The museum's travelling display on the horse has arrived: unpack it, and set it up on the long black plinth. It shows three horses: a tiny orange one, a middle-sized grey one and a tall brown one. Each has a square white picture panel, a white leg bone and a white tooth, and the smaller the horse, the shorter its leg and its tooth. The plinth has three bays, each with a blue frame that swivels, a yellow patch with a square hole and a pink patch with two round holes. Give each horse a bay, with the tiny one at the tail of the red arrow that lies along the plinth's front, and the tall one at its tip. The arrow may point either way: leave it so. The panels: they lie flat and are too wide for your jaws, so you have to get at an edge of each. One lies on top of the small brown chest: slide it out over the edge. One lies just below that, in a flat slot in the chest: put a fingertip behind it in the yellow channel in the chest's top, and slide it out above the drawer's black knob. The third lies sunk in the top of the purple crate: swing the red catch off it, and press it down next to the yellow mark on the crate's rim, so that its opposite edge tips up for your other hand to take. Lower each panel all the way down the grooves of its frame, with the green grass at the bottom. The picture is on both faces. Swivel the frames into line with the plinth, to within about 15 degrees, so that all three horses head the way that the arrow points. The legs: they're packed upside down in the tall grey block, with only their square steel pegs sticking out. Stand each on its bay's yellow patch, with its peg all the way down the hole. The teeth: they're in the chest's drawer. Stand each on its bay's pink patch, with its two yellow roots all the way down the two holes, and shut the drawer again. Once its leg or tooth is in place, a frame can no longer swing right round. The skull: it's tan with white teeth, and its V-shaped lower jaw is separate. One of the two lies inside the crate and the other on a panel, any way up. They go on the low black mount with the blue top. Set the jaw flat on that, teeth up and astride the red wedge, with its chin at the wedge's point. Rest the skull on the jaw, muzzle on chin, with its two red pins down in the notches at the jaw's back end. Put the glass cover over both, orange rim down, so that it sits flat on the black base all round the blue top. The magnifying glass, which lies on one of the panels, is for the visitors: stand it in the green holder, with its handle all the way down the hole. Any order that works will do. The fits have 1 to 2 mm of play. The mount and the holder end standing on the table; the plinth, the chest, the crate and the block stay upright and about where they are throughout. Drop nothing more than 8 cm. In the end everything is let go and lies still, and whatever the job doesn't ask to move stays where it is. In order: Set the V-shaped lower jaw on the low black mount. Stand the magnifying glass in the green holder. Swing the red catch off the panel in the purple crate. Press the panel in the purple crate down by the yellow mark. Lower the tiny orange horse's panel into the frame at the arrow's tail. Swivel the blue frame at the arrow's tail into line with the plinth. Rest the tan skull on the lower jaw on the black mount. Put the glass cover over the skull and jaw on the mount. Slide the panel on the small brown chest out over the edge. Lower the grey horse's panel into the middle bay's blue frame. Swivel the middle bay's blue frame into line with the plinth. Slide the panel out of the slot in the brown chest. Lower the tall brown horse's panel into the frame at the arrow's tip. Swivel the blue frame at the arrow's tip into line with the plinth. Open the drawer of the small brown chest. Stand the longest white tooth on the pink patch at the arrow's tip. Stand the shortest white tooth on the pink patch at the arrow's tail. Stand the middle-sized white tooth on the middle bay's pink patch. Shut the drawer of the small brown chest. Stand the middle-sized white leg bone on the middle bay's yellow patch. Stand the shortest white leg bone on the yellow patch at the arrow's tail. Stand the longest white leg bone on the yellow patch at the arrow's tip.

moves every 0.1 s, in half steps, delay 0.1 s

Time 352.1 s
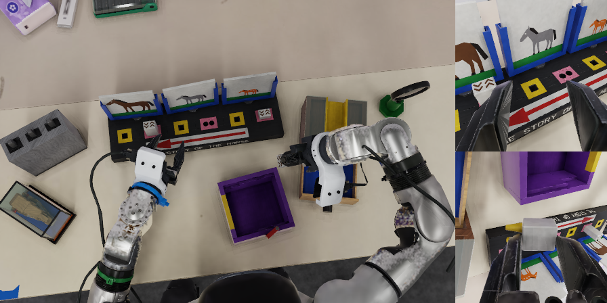C574 R525707306450586508416454471028e572671273 L470714319529529591595500469045e445710235

R446454511510492530490 L514480498510524499500
R446452513510492532490 L518476498512526499500
R442446511510492533490 L516474498514528500500
R446454509508492529490 L512476498512524501500
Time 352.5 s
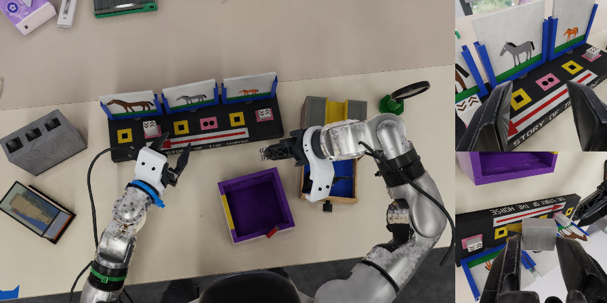C574 R516700308435576509427442465028e570673275 L474711318545523586589502454045e442708235

R448450510510494530490 L514476498512524499500
R442444511510492532490 L517474496514526502500
R446450509508494529490 L512478498514522502500
R471468508506498517490 L515474496516526502500
